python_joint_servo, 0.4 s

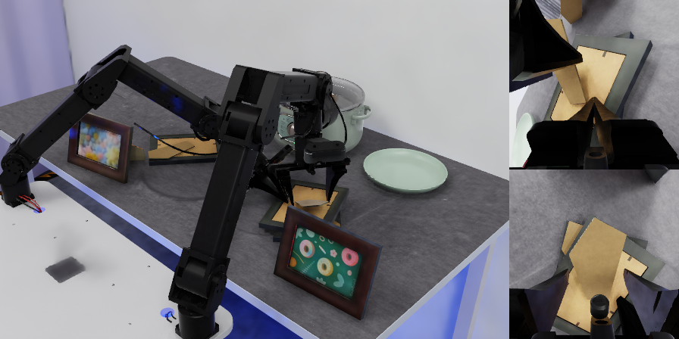R joints 14 125 105 -81 10 141, 376 -246 69, -13 -21 -97, -80 60 -2, 72. L joints -43 138 103 -8 35 84, 377 -176 39, 5 -82 -57, -59 43 -68, 0. Camera -496 -897 772, 63 59 -50, 68 -73 1
right.servo_j([0.236, 2.175, 1.833, -1.408, 0.172, 2.468])
right.gripper.move(0.072)
left.servo_j([-0.749, 2.412, 1.792, -0.136, 0.615, 1.466])
left.gripper.move(0.000)

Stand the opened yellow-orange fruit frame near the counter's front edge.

right.servo_j([0.210, 2.100, 1.720, -1.295, 0.123, 2.430])
right.gripper.move(0.073)
left.servo_j([-0.751, 2.417, 1.800, -0.166, 0.600, 1.466])
